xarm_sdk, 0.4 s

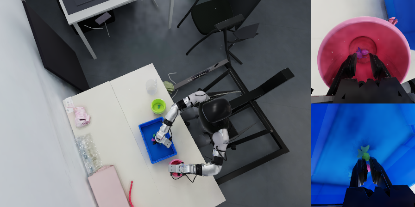R 347 2 35, 16 13 -98, 78 60 20, 15. L 289 222 50, 23 -11 -97, -41 -91 1, 29. Camera 412 123 1427, -11 -28 -95, -94 35 0
right.set_servo_cartesian([347.5, 2.3, 34.9, 168.3, -0.5, 127.6])
right.set_gripper_position(150)
left.set_servo_cartesian([289.3, 221.5, 49.5, 179.6, -15.0, -24.0])
left.set_gripper_position(296)

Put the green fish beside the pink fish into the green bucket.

right.set_servo_cartesian([344.6, 1.4, 44.2, 168.2, -0.6, 127.2])
right.set_gripper_position(75)
left.set_servo_cartesian([287.9, 221.6, 60.6, 180.0, -15.2, -24.2])
left.set_gripper_position(302)
